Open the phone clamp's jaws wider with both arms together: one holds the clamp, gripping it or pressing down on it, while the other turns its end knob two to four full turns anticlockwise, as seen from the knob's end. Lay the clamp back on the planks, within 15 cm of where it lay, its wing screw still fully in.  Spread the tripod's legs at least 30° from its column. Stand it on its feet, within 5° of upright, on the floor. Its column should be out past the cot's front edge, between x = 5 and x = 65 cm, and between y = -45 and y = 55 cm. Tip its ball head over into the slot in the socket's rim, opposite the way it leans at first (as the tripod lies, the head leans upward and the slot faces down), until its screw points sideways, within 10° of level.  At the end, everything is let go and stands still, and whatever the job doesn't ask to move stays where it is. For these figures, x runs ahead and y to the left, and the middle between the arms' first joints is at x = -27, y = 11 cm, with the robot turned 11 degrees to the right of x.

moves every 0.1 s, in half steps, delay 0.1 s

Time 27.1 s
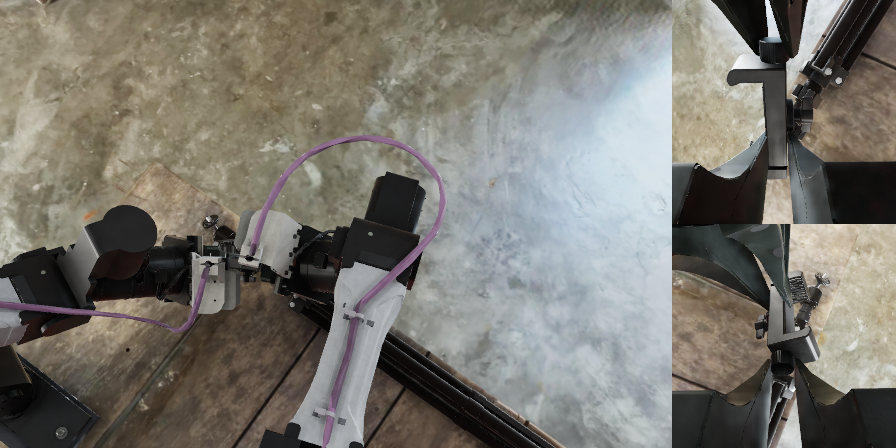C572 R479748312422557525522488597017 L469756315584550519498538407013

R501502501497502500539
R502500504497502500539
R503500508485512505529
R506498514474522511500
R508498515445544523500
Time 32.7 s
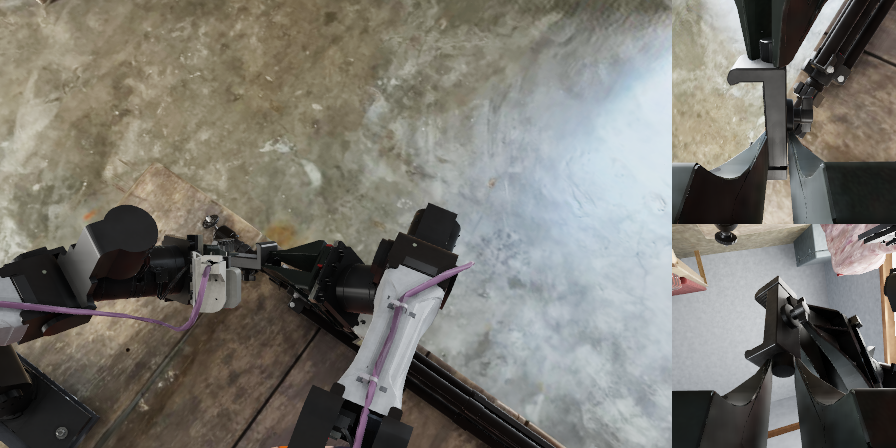C572 R479750313421557524469497405017 L469757316584551520499538408013

R502490507632408455490 L500500494
R500492503638404454490 L500502492
R497492500638402454490 L500502492
R496492499638400454490 L500504492
R493492496636400456490 L500504494
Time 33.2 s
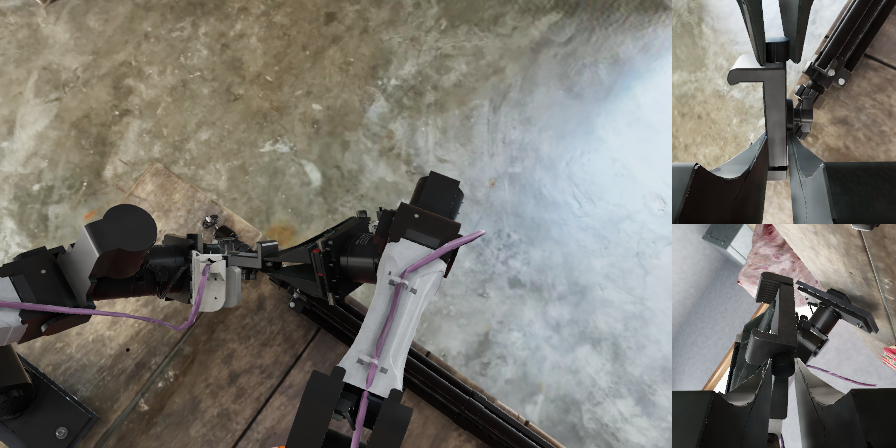C572 R479749313422558525530569434017 L469756315585550519499538407013

R491494495636398456490 L497506497
R490494493635398457490 L497506500
R491492492638398454490
R494488492639398453490
R494490489639398453490 L502498504
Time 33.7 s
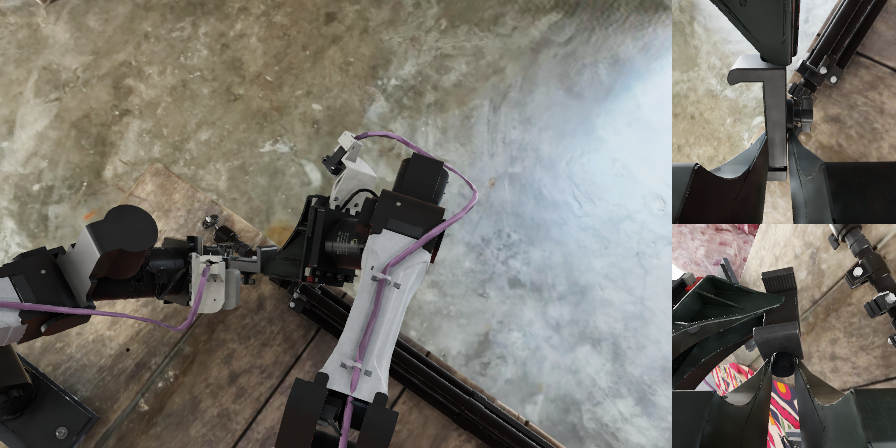C572 R479749312421556525561577519017 L469757314584551517497536407013

R495494490636400453490 L499500504
R496498496633400453490 L497502506
R496498502618412458490 L496502507
R497500506603424463490 L496502507
R496500504568448475490 L497502506
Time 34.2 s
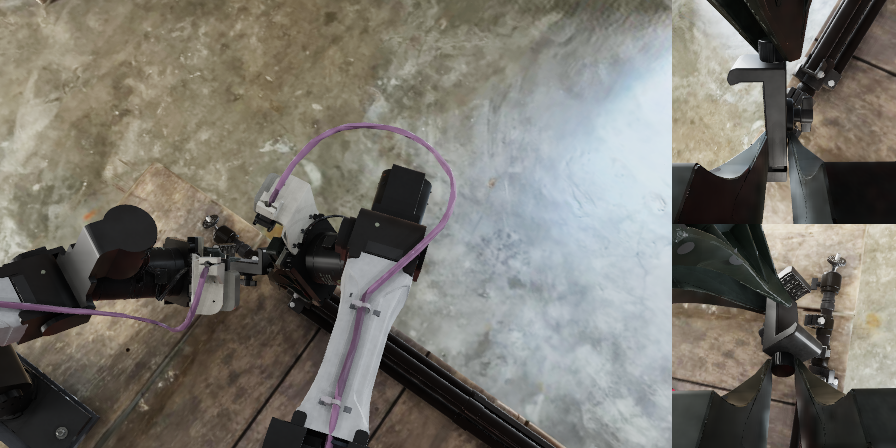C572 R479748311421556525535508593017 L469756314585550517497537407013

R499498501540470482490 L497502503
R499498499519484488490
R500500494509492490490
R500498494505496491490 L500502497
R500498494504496493490 L500502497
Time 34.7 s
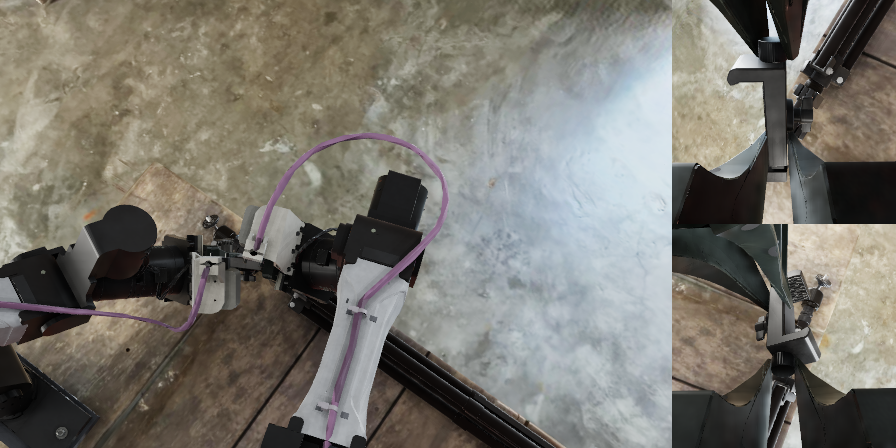C572 R478749312421555525523490597017 L469756315584550519498538408013

R501498496501498493490 L500502497
R501498496 L500502497
R501498496 L500502497
hold
hold
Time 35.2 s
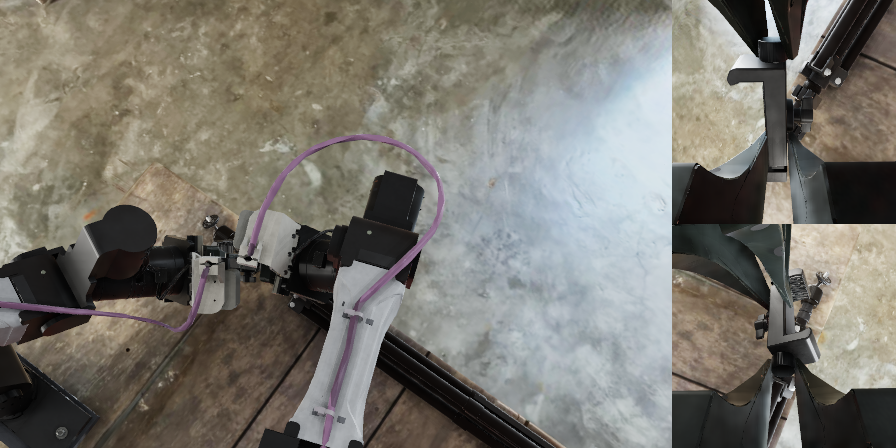C572 R479749312422558524522488597017 L469756315584550518498538407013

hold
R501498501499502501539
R502498504497504503539
R503498508485512508529
R502498513472522513500
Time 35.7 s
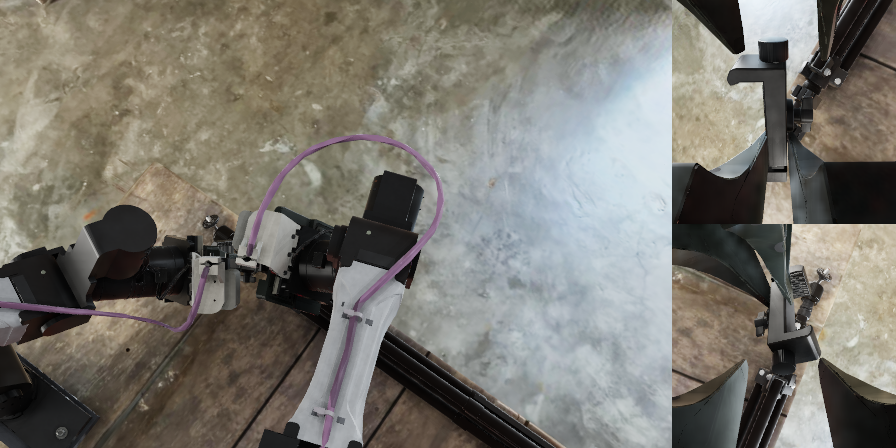C572 R479749312423559524522489597054 L469756315584550518498538407013

R502498515445544523500
R504504517421562531500
R503512508392580540500
R501514501375592546500
R500512500367598550500
